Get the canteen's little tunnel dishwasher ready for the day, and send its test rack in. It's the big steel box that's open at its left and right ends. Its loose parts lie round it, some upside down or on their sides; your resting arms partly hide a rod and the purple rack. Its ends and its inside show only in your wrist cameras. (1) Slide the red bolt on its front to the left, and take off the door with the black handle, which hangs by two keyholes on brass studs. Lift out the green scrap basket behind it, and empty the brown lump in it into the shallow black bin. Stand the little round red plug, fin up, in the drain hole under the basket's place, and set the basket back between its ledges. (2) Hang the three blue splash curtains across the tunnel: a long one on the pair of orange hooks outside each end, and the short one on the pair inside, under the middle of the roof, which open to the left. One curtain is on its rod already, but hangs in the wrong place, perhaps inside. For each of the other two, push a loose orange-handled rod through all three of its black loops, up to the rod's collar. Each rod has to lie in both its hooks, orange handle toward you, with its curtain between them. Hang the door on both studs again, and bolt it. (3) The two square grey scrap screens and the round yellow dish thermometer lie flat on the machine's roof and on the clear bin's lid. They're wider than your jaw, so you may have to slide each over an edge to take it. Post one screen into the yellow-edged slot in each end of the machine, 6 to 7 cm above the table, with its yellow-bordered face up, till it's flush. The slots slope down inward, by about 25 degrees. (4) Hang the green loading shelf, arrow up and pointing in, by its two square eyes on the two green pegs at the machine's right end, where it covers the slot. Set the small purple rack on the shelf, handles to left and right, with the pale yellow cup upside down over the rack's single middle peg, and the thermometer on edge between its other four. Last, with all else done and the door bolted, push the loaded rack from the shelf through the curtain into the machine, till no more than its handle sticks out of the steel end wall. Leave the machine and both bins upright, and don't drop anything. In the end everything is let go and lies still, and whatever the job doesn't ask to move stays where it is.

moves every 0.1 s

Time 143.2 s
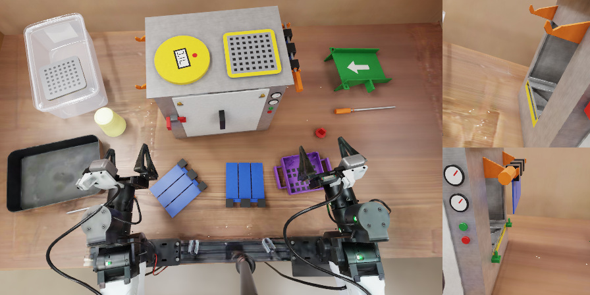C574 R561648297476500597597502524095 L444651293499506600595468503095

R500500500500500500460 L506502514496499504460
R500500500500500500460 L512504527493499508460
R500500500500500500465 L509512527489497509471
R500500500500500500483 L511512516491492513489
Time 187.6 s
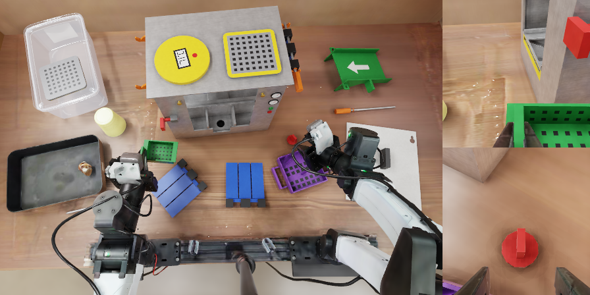C574 R561685310457566561581499558040 L451661295507526596600500493005

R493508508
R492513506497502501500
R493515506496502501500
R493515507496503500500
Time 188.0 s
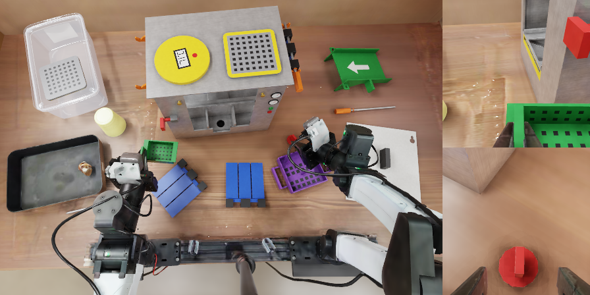C574 R559687313456565562581499559042 L451661295507526596600500493005

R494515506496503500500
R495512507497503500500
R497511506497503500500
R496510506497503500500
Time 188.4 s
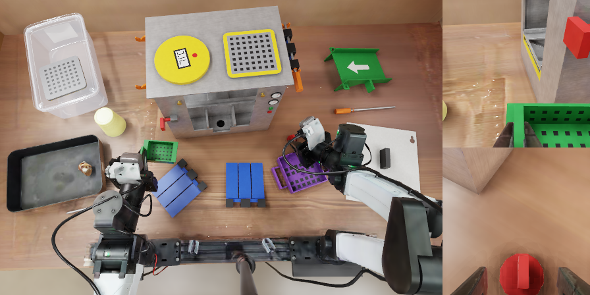C574 R558690314456566561581500558042 L451661295507526596600500493005

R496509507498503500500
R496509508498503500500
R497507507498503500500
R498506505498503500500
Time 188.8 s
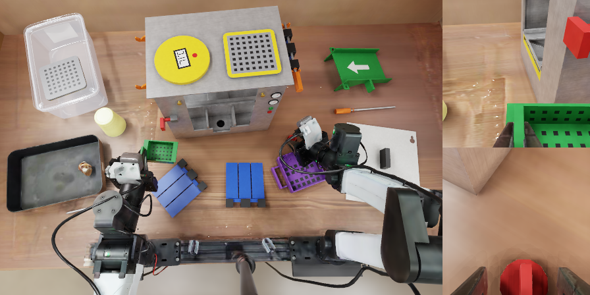C574 R557692315457566562582500557042 L451661295507526596600500493005

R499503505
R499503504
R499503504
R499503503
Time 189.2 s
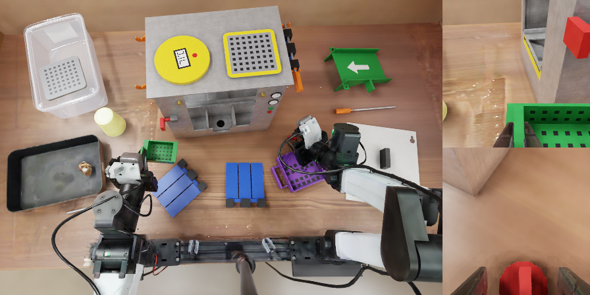C574 R557692316457566562582500557042 L451661295507526596600500493005

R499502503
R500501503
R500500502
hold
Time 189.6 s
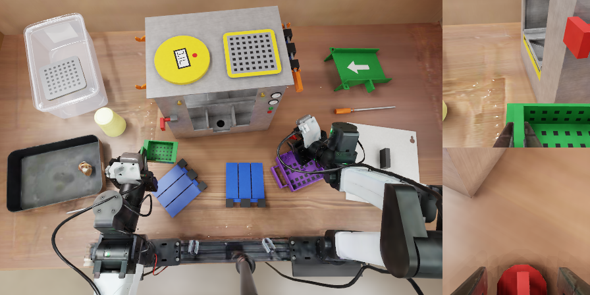C574 R556693316458567562583500556042 L451661295507526596600500493005

hold
hold
R500500500494501496500
R500500500488503493500
R501498502486504491500
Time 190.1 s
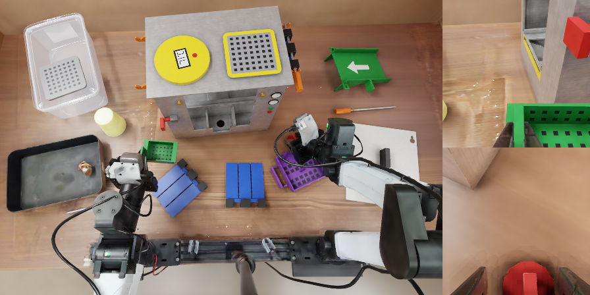C574 R556694315461575554583504555042 L451661295507526596600500493005

R503496503487506489500
R506494504487507488500
R507495504487507488500
R508496505487507488500
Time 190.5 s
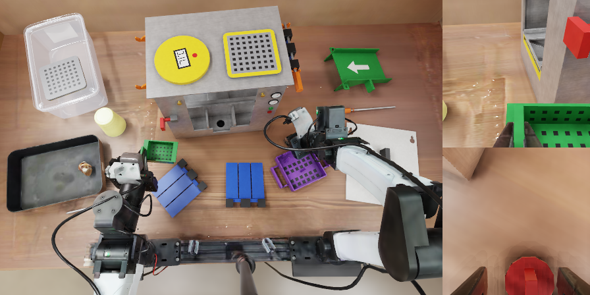C574 R556693315473588540586503551042 L451661295507526596600500493005

R507500503485507488500
R506501502484507488500
R506501502485507488500
R506500503491506491500
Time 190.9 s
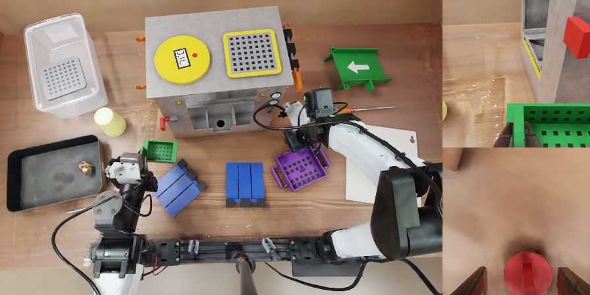C574 R556693315485596524589502546042 L451661295507526596600500493005

R505501502496504495500
R505501500499503497500
R503502498
R503502497
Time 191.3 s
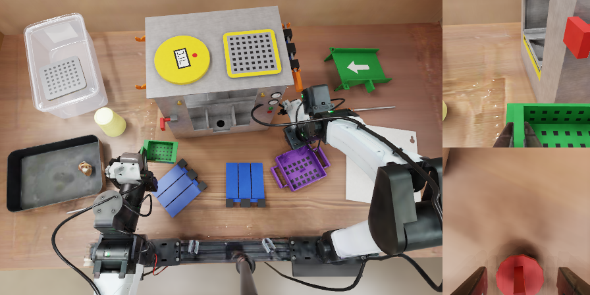C574 R557692316489597523590500543042 L451661295507526596600500493005

R502501497
R502501497
R501501498
hold
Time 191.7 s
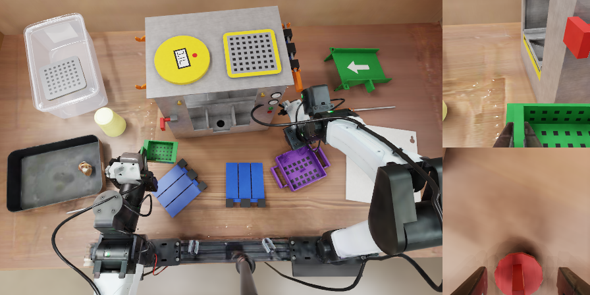C574 R557693316490597523590500543042 L451661295507526596600500493005

hold
hold
R500501499499500500460
R500501499499500500460
R500500500500500500482
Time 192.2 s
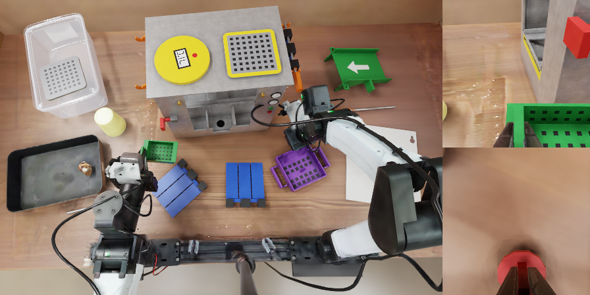C574 R557693315490597522590500543005 L451661295507526596600500493005

hold
hold
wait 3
R502494504
R503489507500499501496
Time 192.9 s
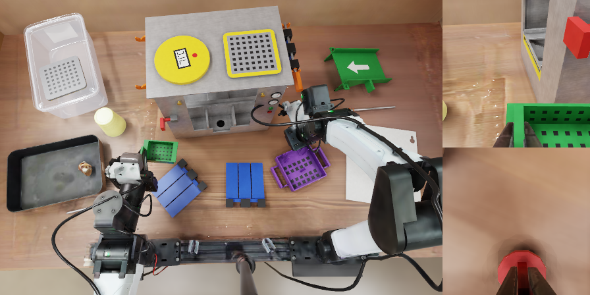C574 R557692315490597521590500543006 L451661295507526596600500493005

R511488514501495501496
R518491519502490501496
R524496520501486501496
R521498517501484501496
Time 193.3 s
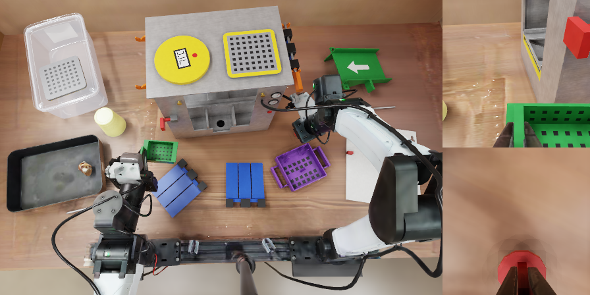C574 R564690321490597521588499548006 L451661295507526596600500493005

R513498514502485502496
R509497511502486502496
R508498510501488502496
R508498509501489502496
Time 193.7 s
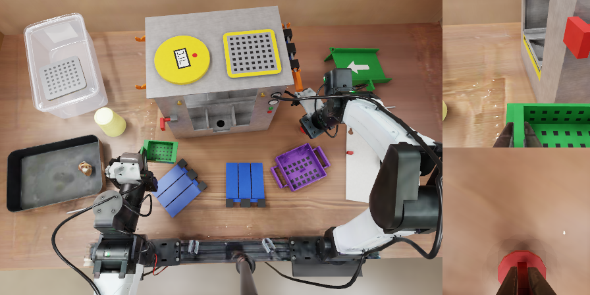C574 R568690324488597520582499557006 L451661295507526596600500493005

R507498508501491502496
R504498505501493502496
R502501505501495502496
R500504503501496503496
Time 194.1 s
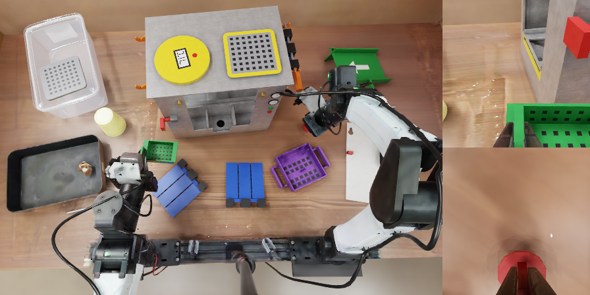C574 R570691325487597519580499561006 L451661295507526596600500493005

R500506503501497503496
R500507503501497503496
R499506501501497502496
R499504500500498502496
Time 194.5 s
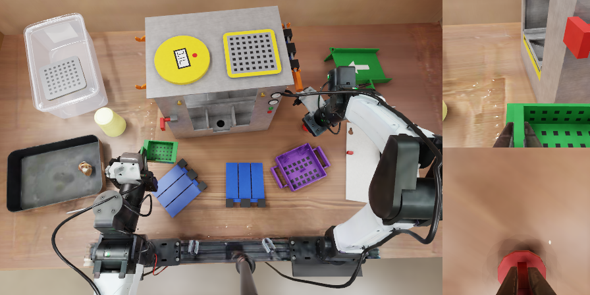C574 R570692326487597520579498562006 L451661295507526596600500493005

R499502499500498502496
R499502498
R499502498
R499502499500498503496
R500502499
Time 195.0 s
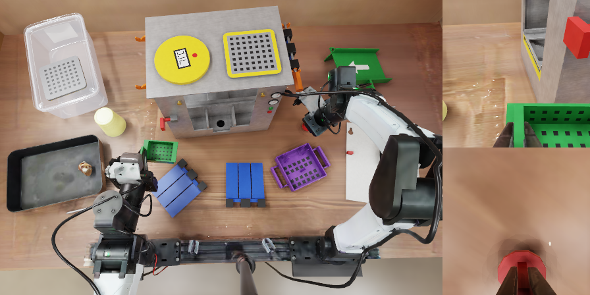C574 R570692326486597520578499562006 L451661295507526596600500493005

R500503498
R499502499
R499502498
R500502498
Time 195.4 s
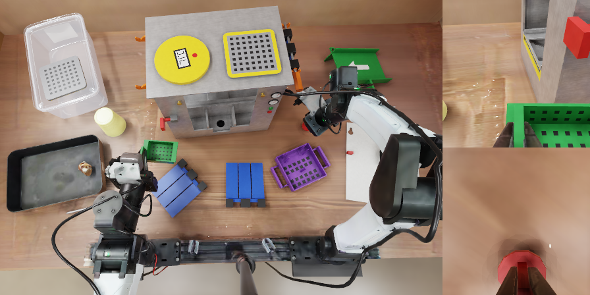C574 R570692327484597520578500563006 L451661295507526596600500493005

R500502498
R500502498
R500501498
hold
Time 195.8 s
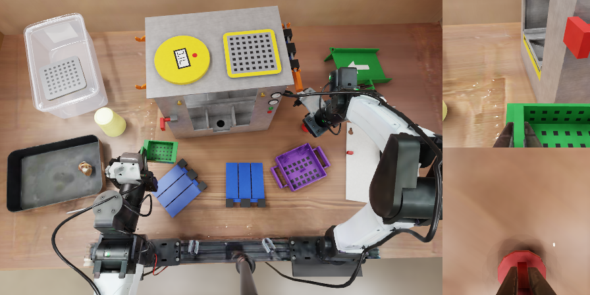C574 R570693326484597519577501563006 L451661295507526596600500493005

hold
R501499500500501499522
R501499501500501499522
R501500500500501499515
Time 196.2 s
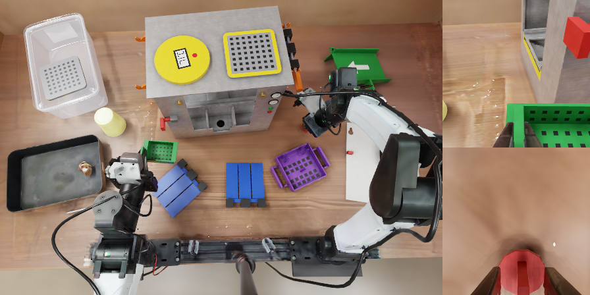C574 R570693326484597519577501563026 L451661295507526596600500493005

R501499500
R501500500
R501500500
R500500501505500504500
R500500501511500508500
R499497498514500512500
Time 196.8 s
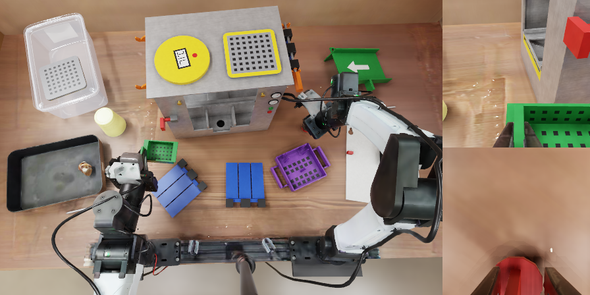C574 R570695327481595526579499562026 L451661295507526596600500493005

R497491498516498514500
R495492497516497514500
R495492498516496514500
R494492497516496514500
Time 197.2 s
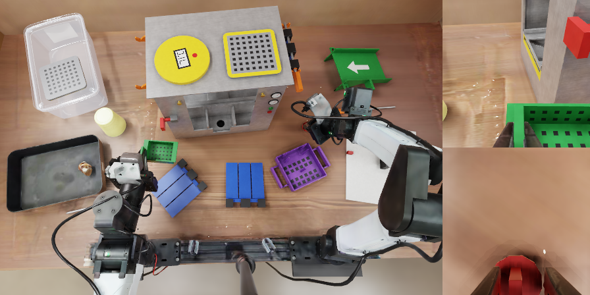C574 R571694327469585543580498561026 L451661295507526596600500493005

R494492497516496515500
R493493496516496515500
R493493496515496515500
R493493495510496511500
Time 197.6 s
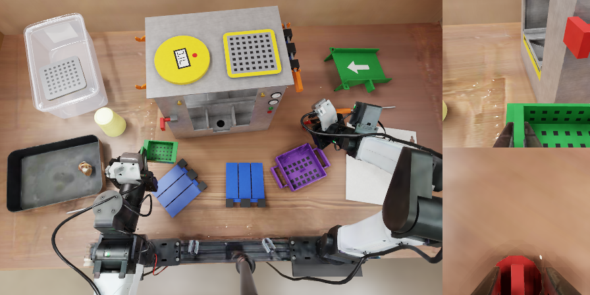C574 R571694327459571557579498561026 L451661295507526596600500493005

R493494496504496508500
R493494498502497505500
R495494500502498503500
R496495500502498503500
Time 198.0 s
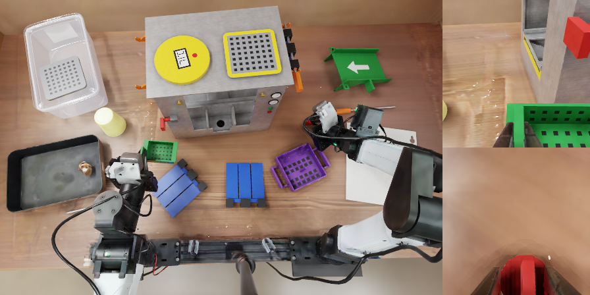C574 R570694327455569557578500562026 L451661295507526596600500493005

R497495501502498502500
R498496501
R499497501
R500497501
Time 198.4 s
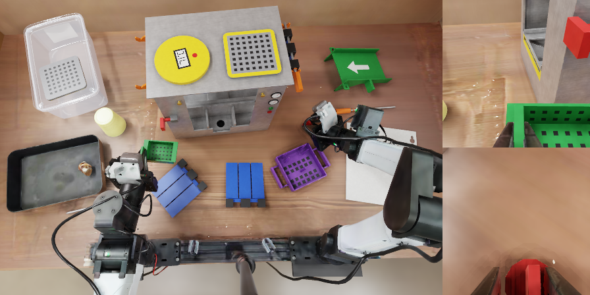C574 R569693327453567557578501563026 L451661295507526596600500493005

R500498501
R501498501
R501498501
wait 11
R501500503
R502500506
R502500506
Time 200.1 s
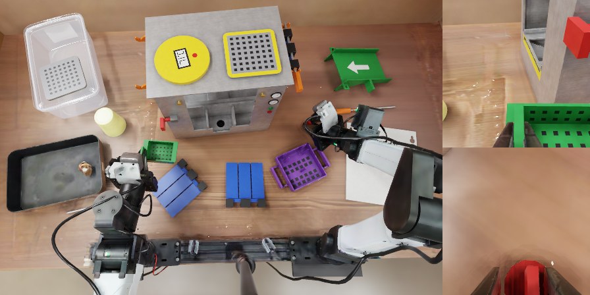C574 R569692327453567558578500563026 L451661295507526596600500493005

R501500506
R501500505
R501501504
R501501504
R501501504
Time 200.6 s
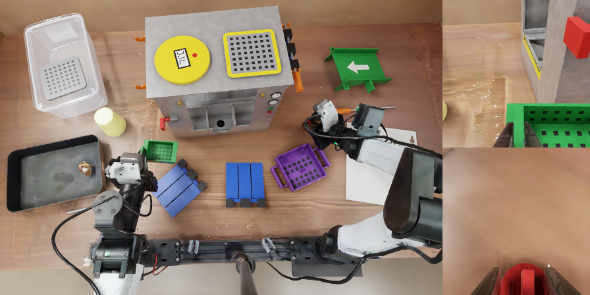C574 R569692328453566558578499563026 L451661295507526596600500493005

R501502503
R500503501
R500505499
R500504499
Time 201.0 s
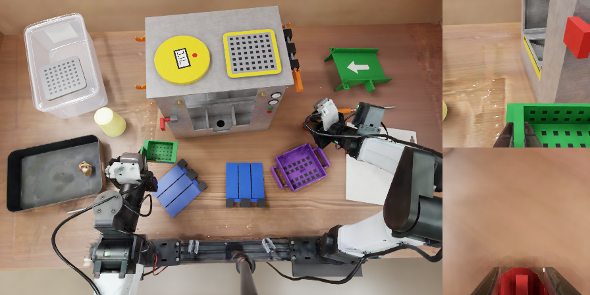C574 R569692328453566558578500563026 L451661295507526596600500493005

R500503499
hold
hold
hold
R500500500500501500474
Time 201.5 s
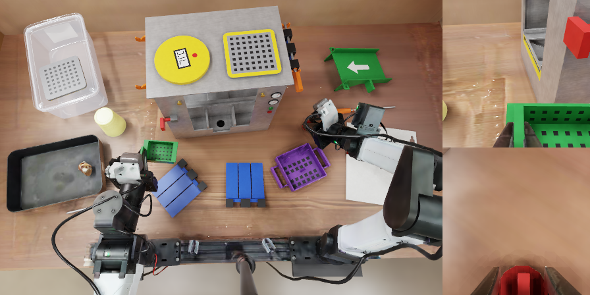C574 R569692328453567558578500563017 L451661295507526596600500493005

R500500500500501500474
R500500500500501500493
hold
hold
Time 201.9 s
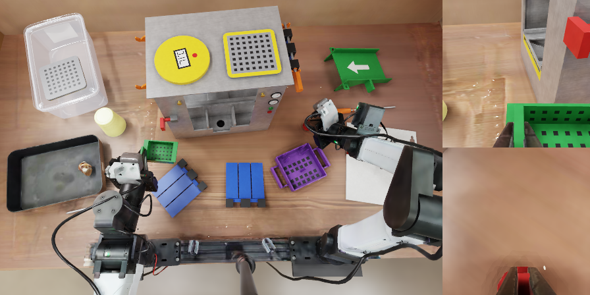C574 R570692328453567558578500563006 L451661295507526596600500493005

hold
hold
hold
R495478496
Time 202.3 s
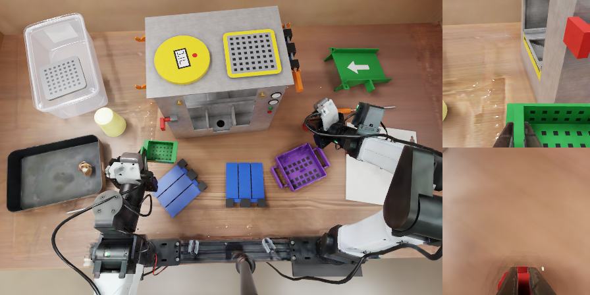C574 R570692328454567558578501562006 L451661295507526596600500493005

R491455493500501501496
R478440487505504501496
R465434486511507501496
R459458477505509502496
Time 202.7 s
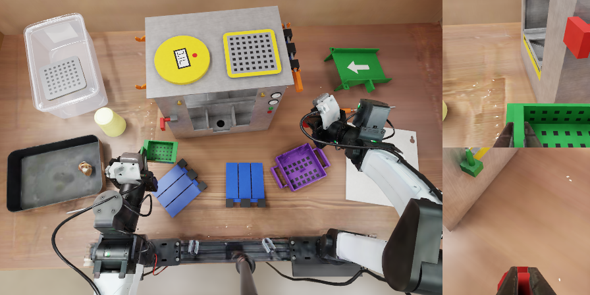C574 R564677325455564562579497561006 L451661295507526596600500493005

R461484474497511503496
R467498477493513503496
R479501483494511502496
R479502487494513500496
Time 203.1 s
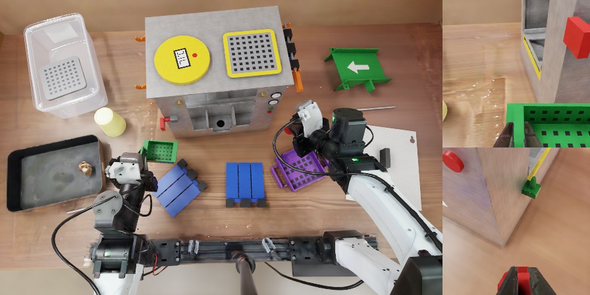C574 R549671317457564564583501555006 L451661295507526596600500493005

R474505488493513499496
R467507486492514499496
R481505491494514499496
R481502497496515498496
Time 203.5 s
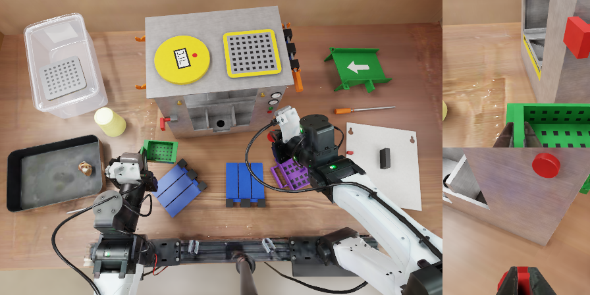C574 R537673312462569561587504549006 L451661295507526596600500493005

R476501500497516498496
R466500502497515498496
R477496505499514498496
R477495509500515499496
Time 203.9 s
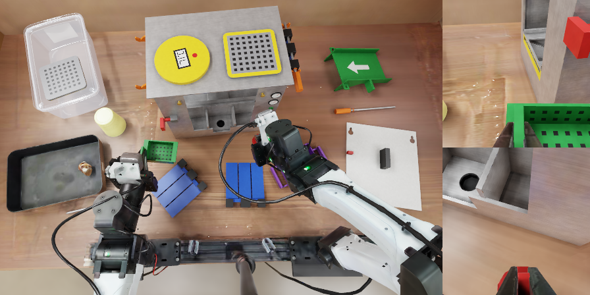C574 R526676310469573561591504541006 L451661295507526596600500493005

R472496510502516499496
R463497509502515499496
R474496508502514499496
R475498510503514499496
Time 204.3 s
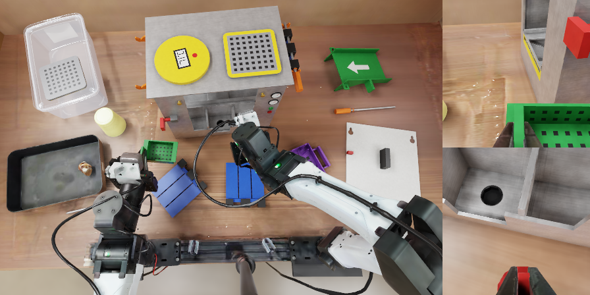C574 R515677311477574563595503532006 L451661295507526596600500493005

R472500512504515500496
R464504512504515499496
R478501509503512499496
R486501518503511500496
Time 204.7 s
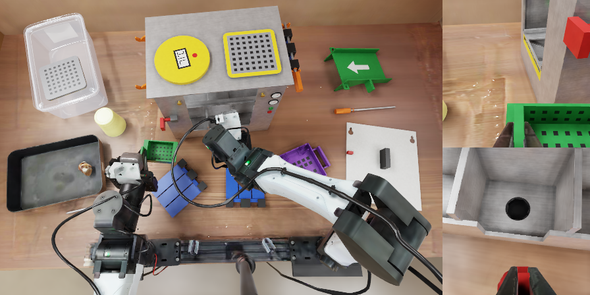C574 R505680313484574565597501522006 L451661295507526596600500493005

R491501524502509500496
R490504526501507499496
R495502518500505499496
R500500517500504499496
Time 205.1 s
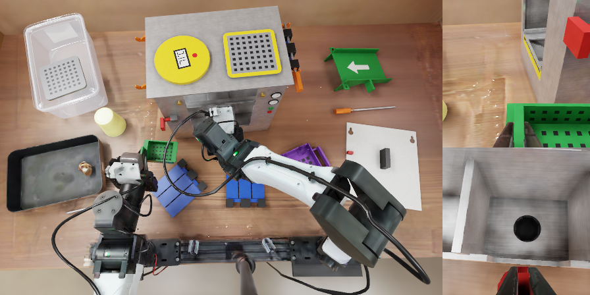C574 R501683318487575565598502517006 L451661295507526596600500493005

R501499518500503499496
R500501518
R500502514
R499502512499500498496
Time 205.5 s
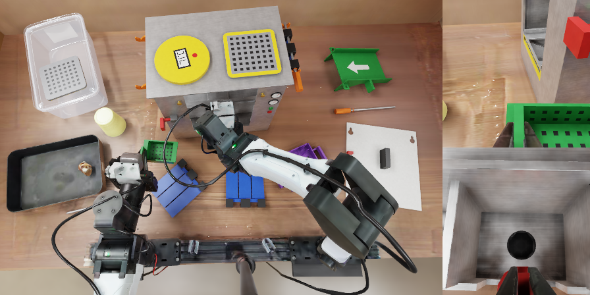C574 R501684322489575565599502514006 L451661295507526596600500493005

R498500512
R498500513
R499501512499498498496
R499501509
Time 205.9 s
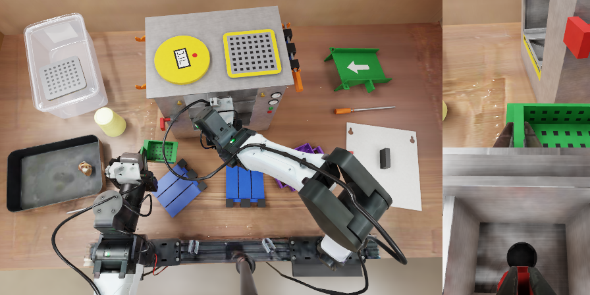C574 R501685325490576564599502514006 L451661295507526596600500493005

R499499506
R498498504
R499498504
R499498504
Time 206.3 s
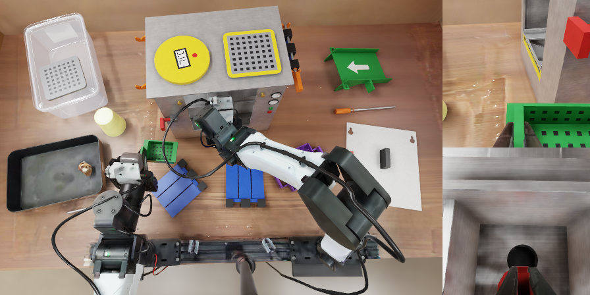C574 R501685325489577563599502515006 L451661295507526596600500493005

R499498504
R500498503
R501499502
hold
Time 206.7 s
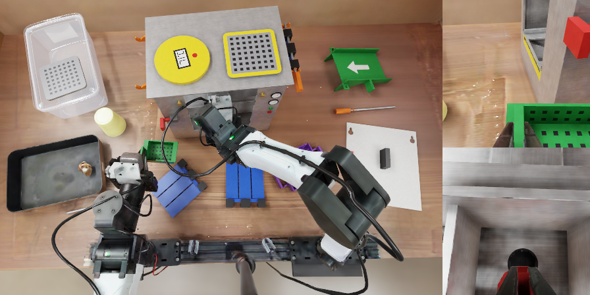C574 R500684326489577563599501516006 L451661295507526596600500493005

hold
hold
hold
R500507506497501500496
R499512510495501500496
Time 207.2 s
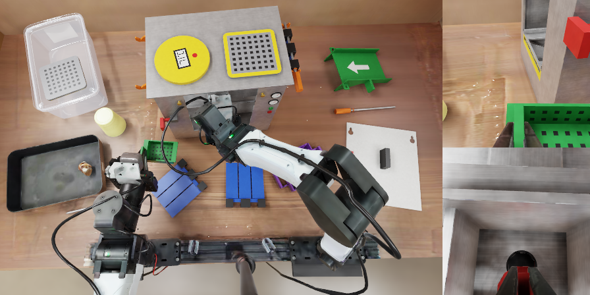C574 R501685327490577562599500515006 L451661295507526596600500493005

R499512510495501500496
R499511505497500501496
R497509502
R497508502
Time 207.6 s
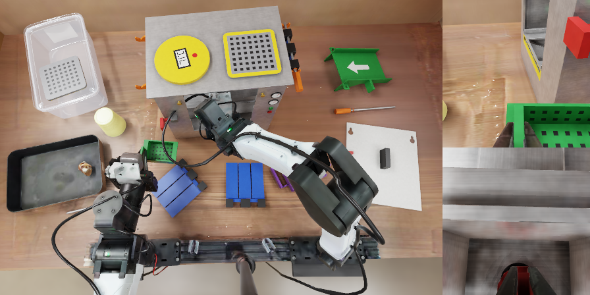C574 R501689330491580560599500514006 L451661295507526596600500493005

R498508502
R498506503
R498504504
R497504501504499501496
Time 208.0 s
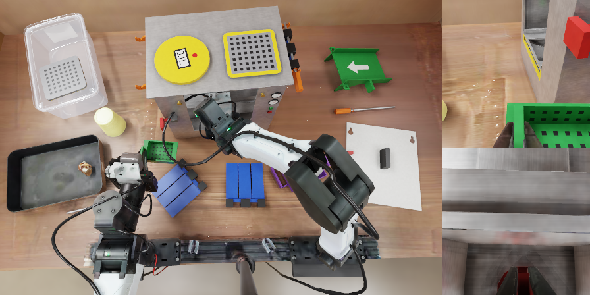C574 R500690331491579560599500515006 L451661295507526596600500493005

R497503498508499501496
R500505492513499501496
R502506492517500501496
R503506493512500501496
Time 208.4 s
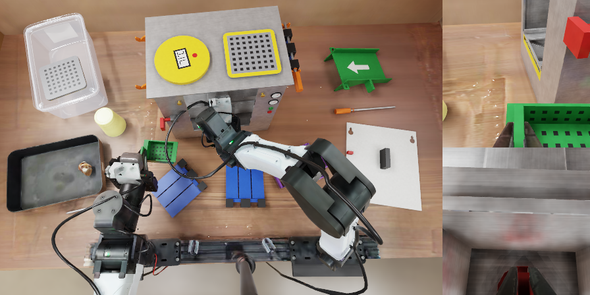C574 R500690331489569572599500515006 L451661295507526596600500493005

R503506494505500500496
R501505495
R500506495
R500505495
R500506495
R501506495
R500506495
R501499495496500500496
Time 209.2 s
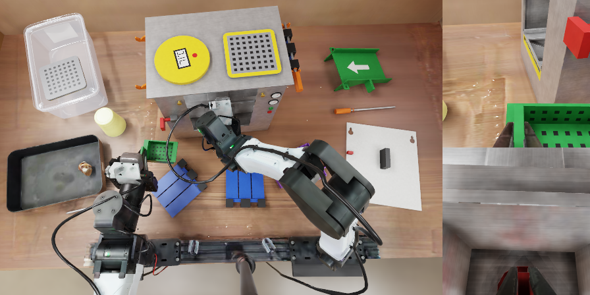C574 R500690330490567573599499515006 L451661295507526596600500493005

R502492496493500500496
R500486495492500501496
R501483494493501503496
R500480491494501503496
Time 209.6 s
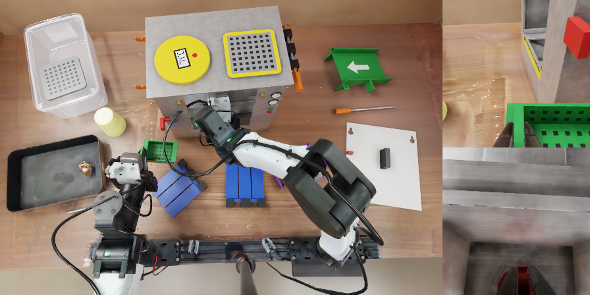C574 R501690329492574566599496516006 L451661295507526596600500493005

R500478489494501504496
R496481494497501506496
R494481498501501507496
R494481500502501507496
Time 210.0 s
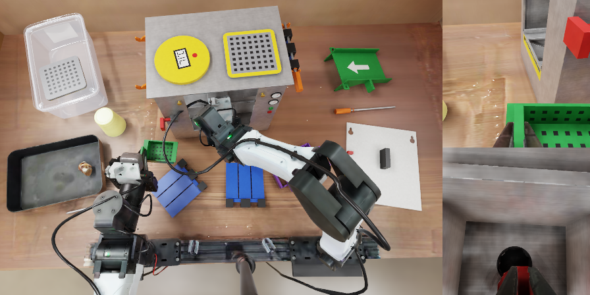C574 R502689326493578562599496516006 L451661295507526596600500493005

R495482501503501506496
R496481501503501506496
R496481501503502505496
R497484501502501505496
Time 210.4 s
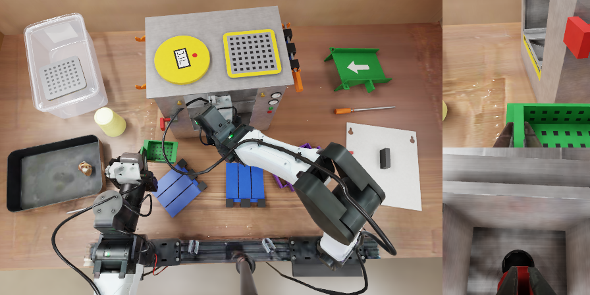C574 R501686327491577563599499515006 L451661295507526596600500493005

R498492500501501503496
hold
hold
hold
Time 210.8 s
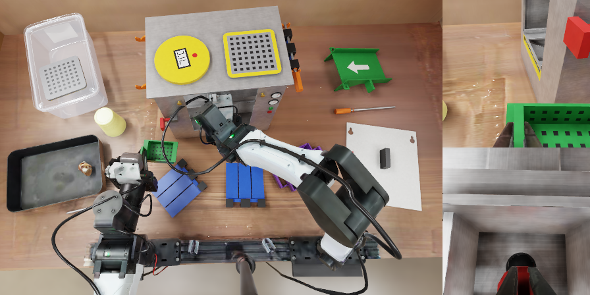C574 R501684327490576564599501515006 L451661295507526596600500493005

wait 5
R501508504497500499496
R502514508495499498496
R501514509495499499496
R502520507496499498496
